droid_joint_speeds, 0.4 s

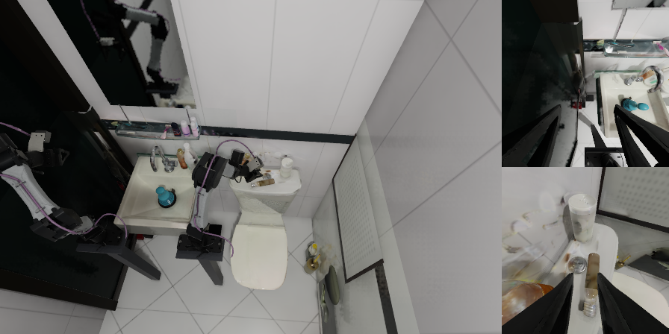R joints -19 122 58 18 38 31, 404 -478 139, 31 -76 -58, -92 -40 3, 31. L joints 46 63 91 -80 32 34, 217 324 494, 74 0 -67, 0 -100 0, 72. Camera -338 -482 1302, 56 4 -83, 7 -100 0

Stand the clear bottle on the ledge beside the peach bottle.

[0.27, 0.13, -0.14, -0.04, 0.26, 0.45, 0.35, 0.00, 0.00, 0.00, 0.00, 0.00, 0.00, 0.20]
